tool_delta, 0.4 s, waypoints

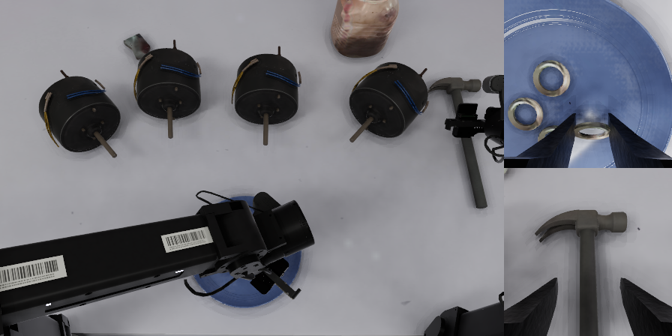R 419 642 415, 2 68 73, 100 0 -3, 54. L 2 673 143, 11 99 12, 74 0 -67, 31. Camera 701, -1 90 43, 100 1 0

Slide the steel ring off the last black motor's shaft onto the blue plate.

R500500500500500500501 L499500500500500500513
